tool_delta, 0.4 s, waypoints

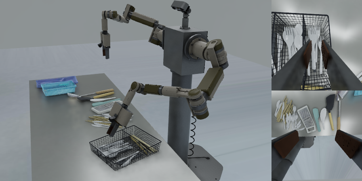R -220 496 2114, 1 100 1, -31 -1 95, 84. L -141 784 1450, -46 86 -22, -57 -10 82, 21. Camera 878, 0 34 94, 100 0 0

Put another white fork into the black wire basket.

R500500500500500500500 L453586458495497517501
